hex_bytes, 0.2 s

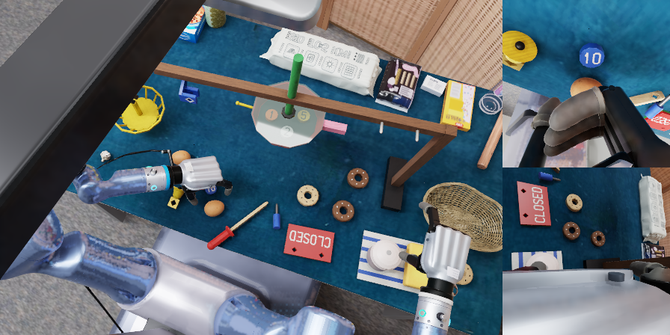R 348 858 169, -32 77 56, 31 -47 83, 99, tips -22 47 137, -29 165 135, -29 83 76, -47 87 73, -63 88 64. L -108 1022 296, 16 86 -48, 95 0 31, 74, tips 33 64 138, 38 155 134, 36 85 76, 53 87 71, 70 91 66. Camera 1083, 0 94 35, 100 0 0

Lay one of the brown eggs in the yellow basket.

8008008008008008000008008008008008008008008008008008008008008008007FF80285D7FE8058022A7800800800800800800800800800800800800800800800
